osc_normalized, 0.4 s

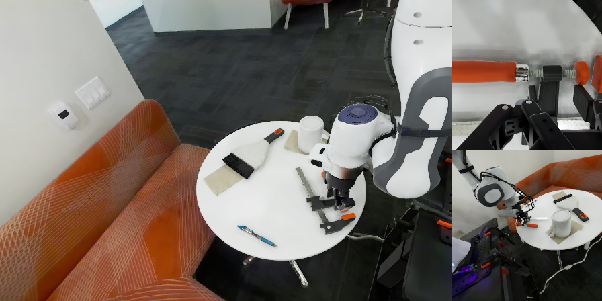R 387 105 29, 0 2 -100, -66 75 2, 46. Camera 354 528 718, 50 -48 -72, -82 -54 -20

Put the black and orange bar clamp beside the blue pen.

[0.000, 0.001, 0.003, 0.000, 0.000, 0.000, -0.03]
